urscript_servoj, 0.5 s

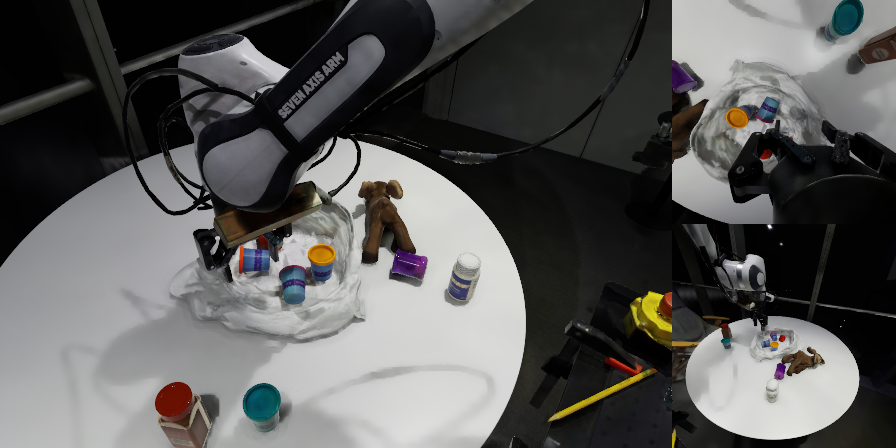R joints 8 39 7 -96 -7 136 34, 657 171 112, -1 1 -100, 27 96 0, 76. Camera 254 444 608, 49 -58 -65, -77 -64 0
servoj([0.1448, 0.6831, 0.1216, -1.6823, -0.1187, 2.3777, 0.5933])
rq_move(35)

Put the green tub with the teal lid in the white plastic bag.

servoj([0.2027, 0.5296, 0.1541, -1.9075, -0.1400, 2.4434, 0.6371])
rq_move(37)
